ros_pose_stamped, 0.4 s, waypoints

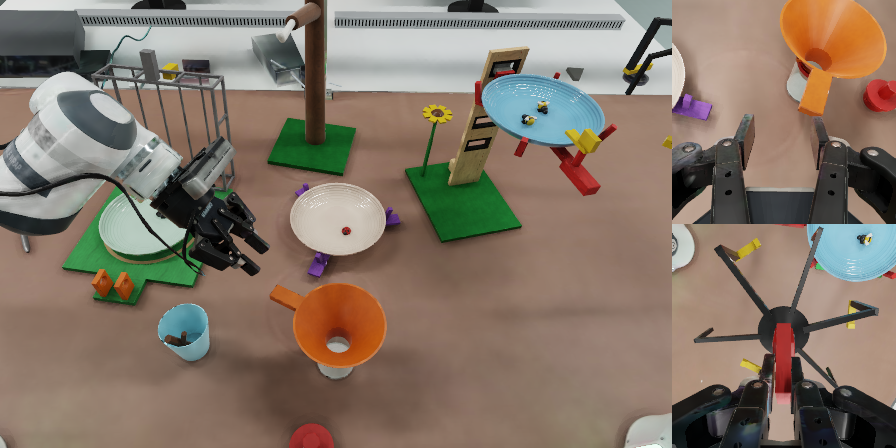R 399 -560 581, 0 0 -100, 94 34 0, 11. L 268 106 171, -27 -70 -67, -96 18 20, 44. Camera -134 6 728, 65 -4 -76, -2 -100 3
right_pose: {position: {x: 0.3995, y: -0.5600, z: 0.5806}, orientation: {x: -0.574, y: -0.819, z: 0.001, w: 0.000}}
right_gripper: {position: 0.0106}
left_pose: {position: {x: 0.2683, y: 0.1061, z: 0.1707}, orientation: {x: 0.612, y: -0.677, z: 0.183, w: 0.366}}
left_gripper: {position: 0.0436}

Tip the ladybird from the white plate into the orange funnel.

right_pose: {position: {x: 0.3972, y: -0.5590, z: 0.5814}, orientation: {x: -0.567, y: -0.823, z: 0.002, w: -0.001}}
right_gripper: {position: 0.0000}
left_pose: {position: {x: 0.3105, y: 0.1038, z: 0.1499}, orientation: {x: 0.732, y: -0.533, z: 0.150, w: 0.396}}
left_gripper: {position: 0.0428}
